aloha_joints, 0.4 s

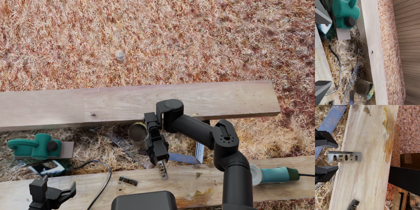R joints -67 -16 91 -63 -5 -53 98, 320 -51 91, -50 -10 -86, -20 98 0, 40. L joints 53 7 43 -159 21 48 -33, 256 330 198, 79 -22 -57, -26 -97 1, 107. Camera 46 -43 1264, 42 -1 -91, -7 -100 -2
[0.923, 0.128, 0.742, -2.773, 0.370, 0.832, -0.575, 1.00, -1.164, -0.281, 1.580, -1.095, -0.090, -0.933, 1.715, 0.38]

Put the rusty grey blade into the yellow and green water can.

[0.923, 0.128, 0.742, -2.773, 0.370, 0.832, -0.575, 1.00, -1.153, -0.261, 1.584, -1.045, -0.071, -0.964, 1.702, 0.37]
